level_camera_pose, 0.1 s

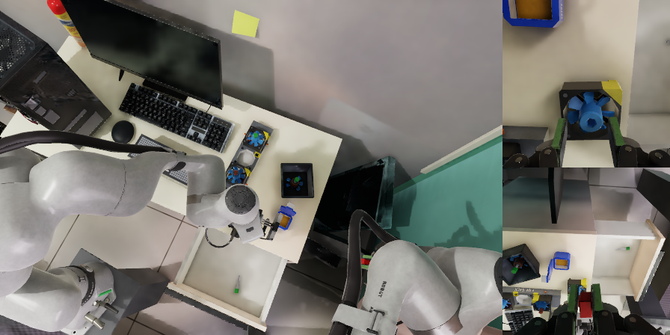R 289 821 5, -25 96 8, -30 0 -95, 12. L -18 1070 146, 1 100 1, -38 2 -93, 40. Camera 1147, 1 96 29, 100 -1 0
R572705251475596508470500405012 L495768287501600501462502407040

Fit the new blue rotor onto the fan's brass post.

R572705251475596508470500405000 L493761286499600500462500408040
